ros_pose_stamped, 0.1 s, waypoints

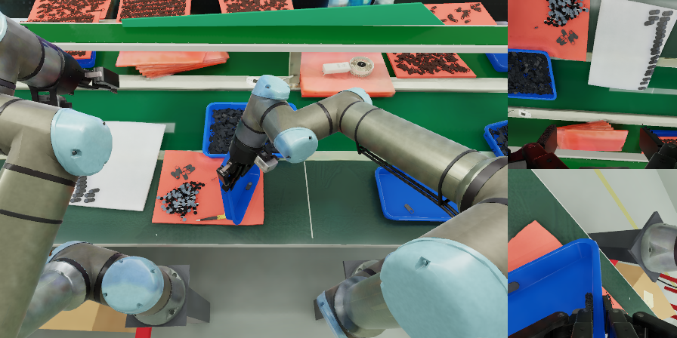R 256 103 171, -33 38 -87, -59 63 50, 12. L 367 371 436, 49 0 -87, -2 100 -2, 87. Camera -109 39 943, 47 -1 -88, -3 -100 0
right_pose: {position: {x: 0.2563, y: 0.1032, z: 0.1708}, orientation: {x: 0.351, y: -0.900, z: -0.244, w: 0.086}}
right_gripper: {position: 0.0122}
left_pose: {position: {x: 0.3672, y: 0.3713, z: 0.4364}, orientation: {x: -0.014, y: 0.967, z: -0.005, w: 0.254}}
left_gripper: {position: 0.0871}

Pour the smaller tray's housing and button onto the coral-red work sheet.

right_pose: {position: {x: 0.2495, y: 0.0977, z: 0.1690}, orientation: {x: 0.405, y: -0.869, z: -0.273, w: 0.076}}
right_gripper: {position: 0.0000}
